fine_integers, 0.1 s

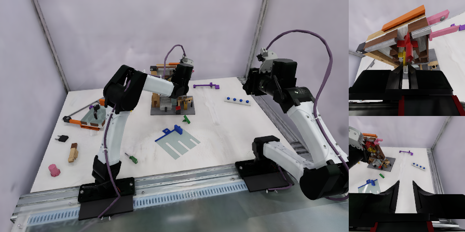R 212 -296 277, 97 5 -24, 5 -100 0, 38. L 446 -22 179, 97 -5 -23, -14 -92 -38, 11. Camera -472 137 727, 76 -14 -63, -17 -98 0
21215,-29568,27682,-24510,-592,-19159,3845,44614,-2204,17904,-22546,5198,-17975,1088

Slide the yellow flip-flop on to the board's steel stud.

21214,-29565,27659,-24517,-594,-19149,3876,44686,-2220,17693,-22382,5379,-17779,0
